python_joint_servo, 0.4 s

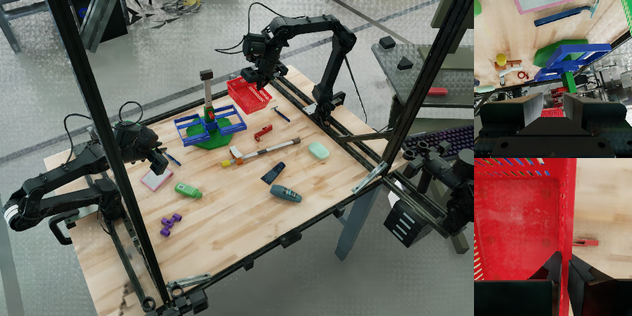R joints -18 82 81 -76 3 68, 98 -192 213, 12 21 -97, 7 -98 -20, 2. L joints 12 27 20 -24 -7 11, 67 230 153, 29 -82 -49, 95 20 22, 23. Camera -791 462 1036, 57 -36 -74, -53 -85 0
right.servo_j([-0.312, 1.434, 1.422, -1.326, 0.053, 1.186])
right.gripper.move(0.002)
left.servo_j([0.202, 0.467, 0.346, -0.421, -0.120, 0.188])
left.gripper.move(0.023)

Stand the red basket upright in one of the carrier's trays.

right.servo_j([-0.463, 1.521, 1.413, -1.245, 0.038, 1.158])
right.gripper.move(0.000)
